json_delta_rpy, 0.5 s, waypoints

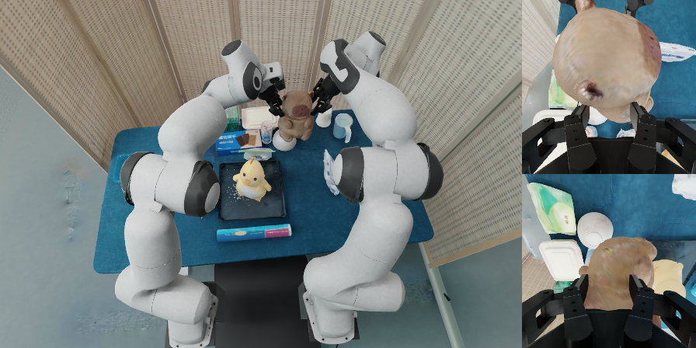R 655 -235 295, 0 47 -88, -100 -1 0, 48. L 644 -109 306, 4 -48 -88, -100 -4 -2, 48. Camera -85 -18 1150, 47 0 -88, -4 -100 -2

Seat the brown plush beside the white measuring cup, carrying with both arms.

{"right": {"position": {"x": 0.4, "y": -47.0, "z": 6.2}, "rotation": {"roll": 2.2, "pitch": 0.3, "yaw": 1.9}}, "left": {"position": {"x": 5.9, "y": -101.1, "z": 0.1}, "rotation": {"roll": -0.9, "pitch": 1.5, "yaw": -0.1}}}
